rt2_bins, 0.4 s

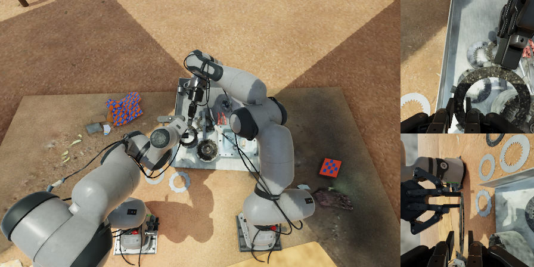R 445 22 223, -85 25 -47, 46 -8 -88, 23. L 381 86 198, 47 -7 -88, -3 -100 6, 20. Camera -93 -31 1139, 46 0 -89, -3 -100 -1

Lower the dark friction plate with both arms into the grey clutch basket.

0 116 132 124 129 127 129 255 128 128 128 128 128 128 254
